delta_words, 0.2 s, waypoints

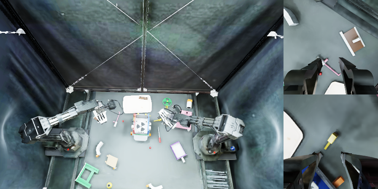R 161 1192 374, -31 93 21, 65 37 -66, 40. L -254 1090 360, -1 100 0, -48 0 88, 30. Camera 1254, 2 90 44, 100 -2 0

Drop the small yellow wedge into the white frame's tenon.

R right 1 down 5 away 10 tipnear 7 cw 11 tipright 5 open 1 L right 6 up 5 away 4 tipright 1 open 1
